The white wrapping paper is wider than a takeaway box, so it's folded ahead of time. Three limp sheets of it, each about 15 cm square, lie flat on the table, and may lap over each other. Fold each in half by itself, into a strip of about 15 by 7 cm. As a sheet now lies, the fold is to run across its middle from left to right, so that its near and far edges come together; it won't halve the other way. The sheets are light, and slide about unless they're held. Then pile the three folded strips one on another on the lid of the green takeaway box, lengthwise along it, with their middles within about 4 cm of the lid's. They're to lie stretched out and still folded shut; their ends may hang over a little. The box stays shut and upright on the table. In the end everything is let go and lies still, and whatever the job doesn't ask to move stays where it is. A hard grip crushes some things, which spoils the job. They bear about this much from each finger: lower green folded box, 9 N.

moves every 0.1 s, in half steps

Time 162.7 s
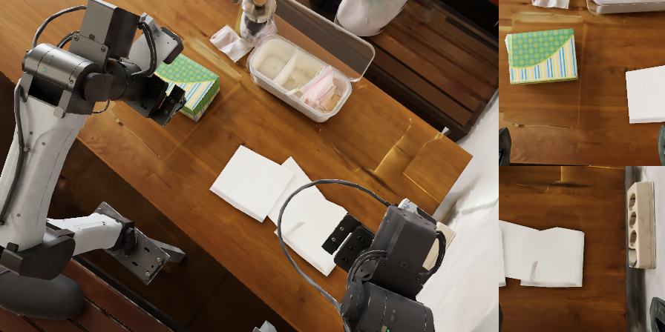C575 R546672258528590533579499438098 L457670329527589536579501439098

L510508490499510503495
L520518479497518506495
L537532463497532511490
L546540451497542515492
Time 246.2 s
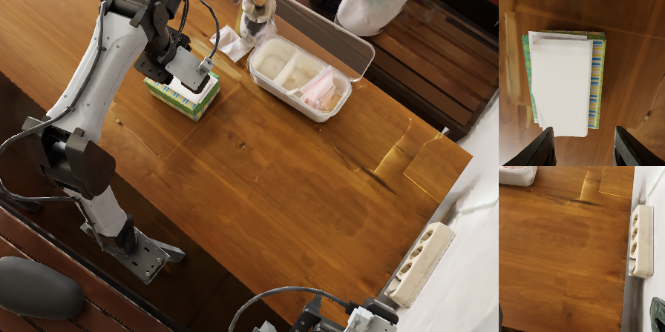C575 R534669235532571563589500454098 L457696351504599510448511415041

hold
hold
hold
hold
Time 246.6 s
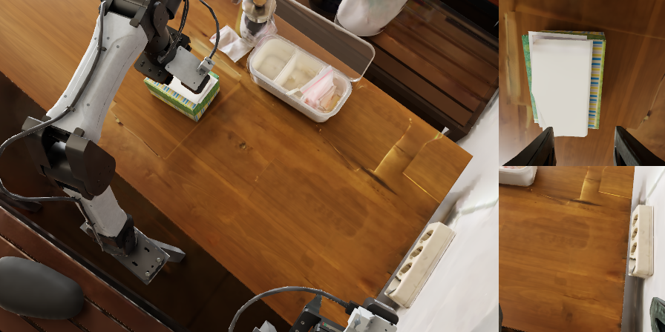C575 R534669235532571563589500454098 L457696351504599510448511415041

hold
hold
hold
hold
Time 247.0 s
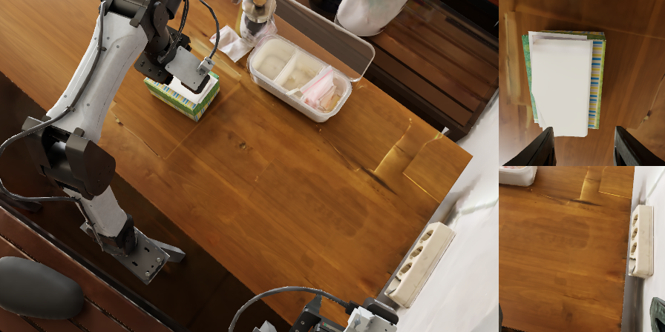C575 R534669235532571563589500454098 L457696351504599510448511415041

done
